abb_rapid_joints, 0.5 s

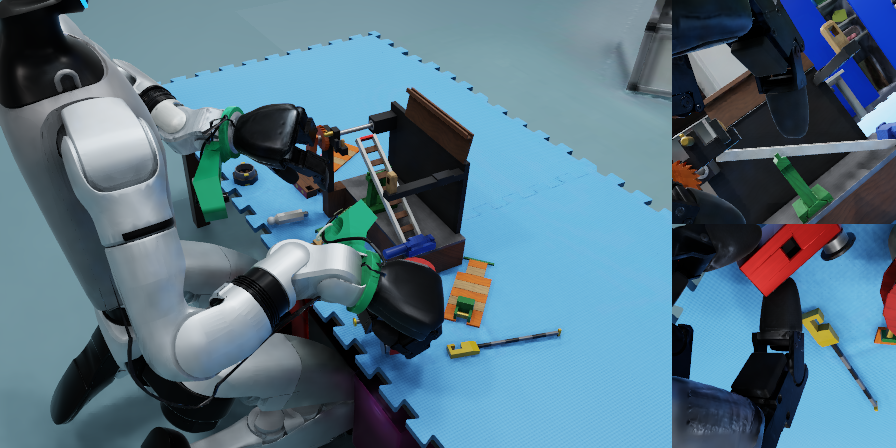R joints 4 -35 17 -15 -52 56 18, 263 -241 49, 0 15 -99, 94 -34 -5, 20, tips 7 72 125, 4 102 118, -42 46 51. L joints -30 40 -72 -22 77 31 -3, 278 -3 125, 58 -5 -81, -31 91 -28, 51, tips -8 -57 130, -9 -116 125, -46 -48 60. Camera -94 -681 655, 41 67 -62, 85 -53 0
T_ROB_R: MoveAbsJ [4.2,-34.5,17.0,-14.7,-51.9,55.6,18.0], vmax, fine, tool0;
T_ROB_R: g_MoveTo 19.9;
T_ROB_R: Set_thumb [6.8,72.3,124.6];
T_ROB_R: Set_index [3.6,101.7,117.9];
T_ROB_R: Set_middle [-42.2,45.9,51.0];
T_ROB_L: MoveAbsJ [-30.0,39.9,-71.9,-21.5,76.9,30.6,-3.4], vmax, fine, tool0;
T_ROB_L: g_MoveTo 50.6;
T_ROB_L: Set_thumb [-7.7,-57.1,130.3];
T_ROB_L: Set_index [-9.0,-115.9,125.3];
T_ROB_L: Set_middle [-46.1,-47.8,60.0];

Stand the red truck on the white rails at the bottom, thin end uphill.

T_ROB_R: MoveAbsJ [2.9,-37.7,9.3,-24.3,-43.5,51.9,25.9], vmax, fine, tool0;
T_ROB_R: g_MoveTo 0.0;
T_ROB_R: Set_thumb [6.9,72.6,124.5];
T_ROB_R: Set_middle [-42.2,45.9,50.9];
T_ROB_L: g_MoveTo 57.3;
T_ROB_L: Set_thumb [-7.5,-58.0,130.2];
T_ROB_L: Set_index [-8.8,-115.1,125.2];
